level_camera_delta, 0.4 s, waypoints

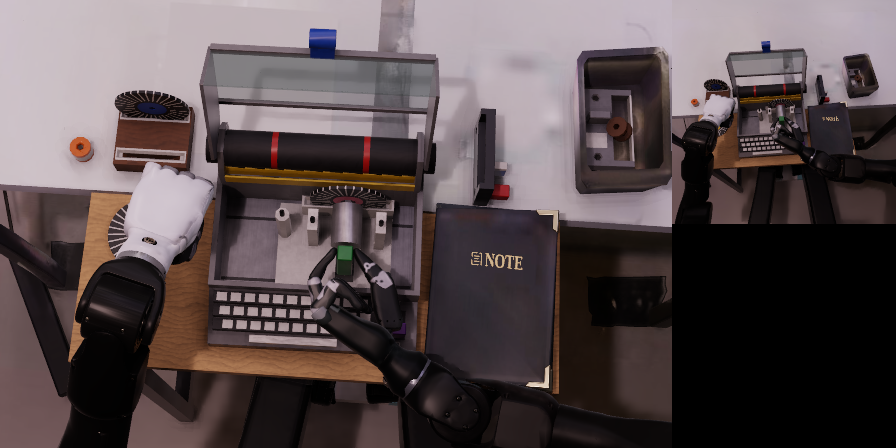R 11 1159 310, -5 26 96, -100 -9 -3, 18, tips -28 94 160, -33 136 174, -34 100 113, -51 109 108, -69 116 101. L -160 1177 356, 7 100 6, 27 -8 96, 0, tips -11 119 148, -8 151 143, 8 124 97, 22 122 94, 44 125 93. Camera 1267, 0 96 28, 100 0 0

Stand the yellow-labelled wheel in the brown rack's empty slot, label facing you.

R501498501500499500482t500500500i500499500m500500500 L449538520487505508500
